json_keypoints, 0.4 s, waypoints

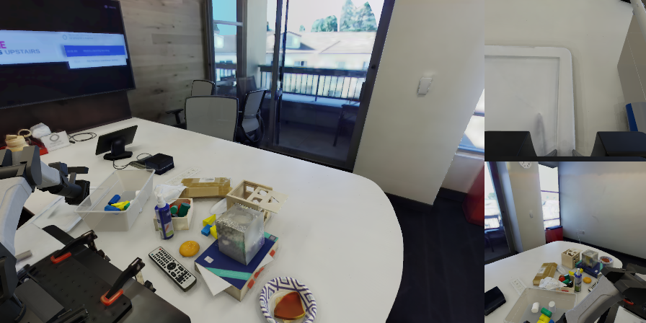R 398 483 25, 64 34 -69, 49 -87 3, 16. Camera -14 -529 654, 79 43 -44, 48 -88 0
{"arm": {"points": [321.0, 442.8, 107.7, 388.9, 499.0, 24.4, 406.5, 467.6, 25.3]}}

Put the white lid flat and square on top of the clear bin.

{"arm": {"points": [324.2, 451.9, 212.5, 399.4, 505.6, 135.4, 409.2, 488.2, 135.4]}}
